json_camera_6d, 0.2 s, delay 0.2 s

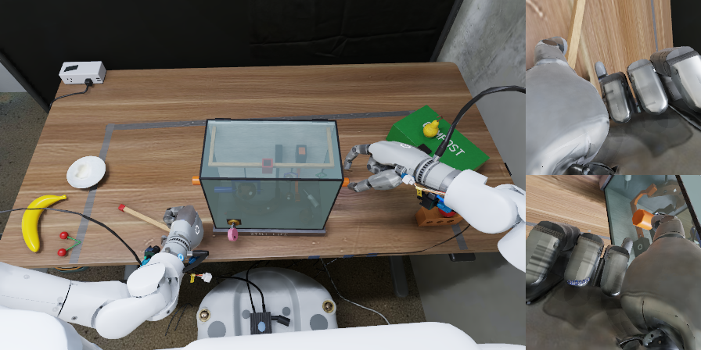R 196 4 741, -42 46 78, -1 86 -51, 36, tips -63 -142 230, -62 -188 231, -28 -145 132, -7 -147 129, 13 -153 122. L -243 140 871, -76 -10 64, 49 -74 46, 45, tips -70 141 219, -71 197 220, -33 152 123, -12 153 120, 8 160 113. Camera 868, 0 -51 -86
{"right": {"position": [0.196, 0.004, 0.741], "rotation": [0.906, 0.224, 0.359, -0.010, 0.859, -0.512], "gripper": 0.036, "thumb": [-0.063, -0.142, 0.230], "index": [-0.062, -0.188, 0.231], "middle": [-0.028, -0.145, 0.132], "ring": [-0.007, -0.147, 0.129], "little": [0.013, -0.153, 0.122]}, "left": {"position": [-0.243, 0.140, 0.871], "rotation": [-0.434, -0.660, -0.614, 0.487, -0.745, 0.456], "gripper": 0.045, "thumb": [-0.070, 0.141, 0.219], "index": [-0.071, 0.197, 0.220], "middle": [-0.033, 0.152, 0.123], "ring": [-0.012, 0.153, 0.120], "little": [0.008, 0.160, 0.113]}}

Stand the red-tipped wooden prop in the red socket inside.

{"right": {"position": [0.196, 0.004, 0.741], "rotation": [0.906, 0.223, 0.360, -0.009, 0.860, -0.511], "gripper": 0.035, "thumb": [-0.063, -0.142, 0.230], "index": [-0.062, -0.188, 0.231], "middle": [-0.028, -0.145, 0.132], "ring": [-0.007, -0.147, 0.129], "little": [0.013, -0.153, 0.122]}, "left": {"position": [-0.243, 0.146, 0.883], "rotation": [-0.463, -0.616, -0.638, 0.440, -0.784, 0.438], "gripper": 0.048, "thumb": [-0.070, 0.141, 0.219], "index": [-0.071, 0.196, 0.220], "middle": [-0.033, 0.152, 0.123], "ring": [-0.012, 0.153, 0.120], "little": [0.008, 0.160, 0.113]}}
